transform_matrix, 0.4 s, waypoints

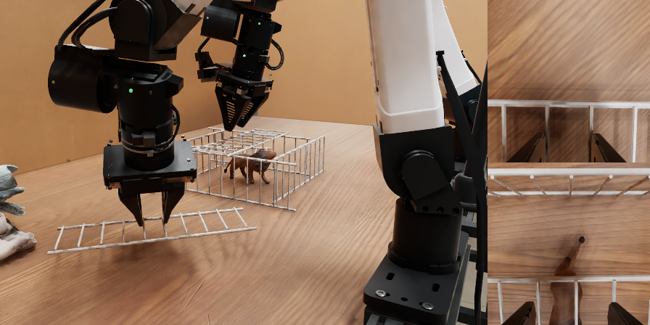R 378 -5 110, 25 1 -97, -1 -100 -1, 41. L 313 304 39, 22 -26 -94, -72 -70 2, 27. Camera -53 709 243, 49 -84 -24, -87 -50 0
right matrix: 0.968 -0.011 0.250 0.378 -0.013 -1.000 0.008 -0.005 0.250 -0.011 -0.968 0.110; gripper: 0.041
left matrix: 0.660 -0.718 0.220 0.313 -0.671 -0.696 -0.257 0.304 0.338 0.022 -0.941 0.039; gripper: 0.027

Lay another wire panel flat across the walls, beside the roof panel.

right matrix: 0.865 -0.467 0.182 0.424 -0.466 -0.883 -0.051 -0.094 0.184 -0.041 -0.982 0.140; gripper: 0.042
left matrix: 0.896 -0.402 0.186 0.304 -0.394 -0.916 -0.079 0.203 0.202 -0.002 -0.979 0.144; gripper: 0.015
